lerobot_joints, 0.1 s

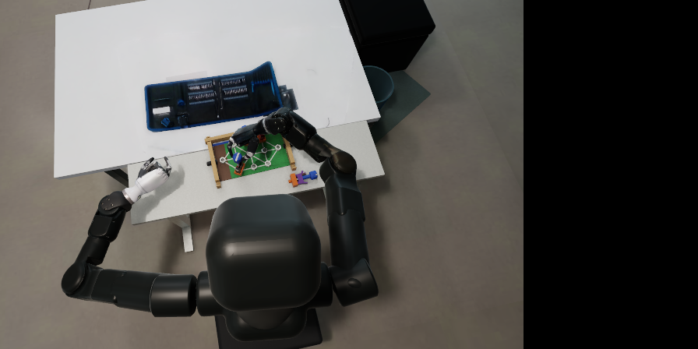R joints -69 -17 55 36 9 -14 54, 425 57 140, -70 35 -62, 44 90 2, 31, tips -33 85 168, -36 139 179, -33 94 115, -52 95 113, -70 99 108. L joints -12 65 -24 0 117 8 43, 439 329 150, 97 -5 -25, -5 -100 0, 35, tips 3 88 165, 5 145 178, 14 99 112, 32 102 111, 50 107 111. Camera 25 -5 1151, 31 -2 -95, -8 -100 -1
{"right_j1.pos": -69.0, "right_j2.pos": -16.9, "right_j3.pos": 54.8, "right_j4.pos": 36.0, "right_j5.pos": 8.7, "right_j6.pos": -14.3, "right_j7.pos": 53.9, "right_grip.pos": 36, "right_thumb_x.pos": -33.3, "right_thumb_y.pos": 85.1, "right_thumb_z.pos": 167.9, "right_index_x.pos": -36.1, "right_index_y.pos": 138.7, "right_index_z.pos": 178.7, "right_middle_x.pos": -33.1, "right_middle_y.pos": 93.6, "right_middle_z.pos": 115.2, "right_ring_x.pos": -52.0, "right_ring_y.pos": 94.9, "right_ring_z.pos": 112.8, "right_little_x.pos": -70.2, "right_little_y.pos": 98.6, "right_little_z.pos": 108.4, "left_j1.pos": -12.1, "left_j2.pos": 64.9, "left_j3.pos": -24.1, "left_j4.pos": -0.1, "left_j5.pos": 117.3, "left_j6.pos": 7.5, "left_j7.pos": 43.4, "left_grip.pos": 41, "left_thumb_x.pos": 3.2, "left_thumb_y.pos": 87.9, "left_thumb_z.pos": 164.5, "left_index_x.pos": 5.3, "left_index_y.pos": 144.8, "left_index_z.pos": 177.6, "left_middle_x.pos": 13.6, "left_middle_y.pos": 99.3, "left_middle_z.pos": 111.5, "left_ring_x.pos": 32.1, "left_ring_y.pos": 102.3, "left_ring_z.pos": 110.8, "left_little_x.pos": 49.5, "left_little_y.pos": 107.1, "left_little_z.pos": 110.5}

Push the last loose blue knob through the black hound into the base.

{"right_j1.pos": -68.5, "right_j2.pos": -16.6, "right_j3.pos": 54.8, "right_j4.pos": 36.8, "right_j5.pos": 8.2, "right_j6.pos": -15.0, "right_j7.pos": 53.3, "right_grip.pos": 1, "right_thumb_x.pos": -33.3, "right_thumb_y.pos": 84.9, "right_thumb_z.pos": 168.0, "right_index_x.pos": -36.1, "right_index_y.pos": 138.7, "right_index_z.pos": 178.7, "right_middle_x.pos": -33.1, "right_middle_y.pos": 93.6, "right_middle_z.pos": 115.2, "right_ring_x.pos": -52.0, "right_ring_y.pos": 94.9, "right_ring_z.pos": 112.8, "right_little_x.pos": -70.2, "right_little_y.pos": 98.6, "right_little_z.pos": 108.4, "left_j1.pos": -12.1, "left_j2.pos": 64.9, "left_j3.pos": -24.1, "left_j4.pos": -0.1, "left_j5.pos": 117.3, "left_j6.pos": 7.5, "left_j7.pos": 43.4, "left_grip.pos": 48, "left_thumb_x.pos": 3.3, "left_thumb_y.pos": 88.7, "left_thumb_z.pos": 164.3, "left_index_x.pos": 5.3, "left_index_y.pos": 144.4, "left_index_z.pos": 177.5, "left_middle_x.pos": 13.6, "left_middle_y.pos": 99.3, "left_middle_z.pos": 111.5, "left_ring_x.pos": 32.1, "left_ring_y.pos": 102.3, "left_ring_z.pos": 110.8, "left_little_x.pos": 49.5, "left_little_y.pos": 107.1, "left_little_z.pos": 110.5}
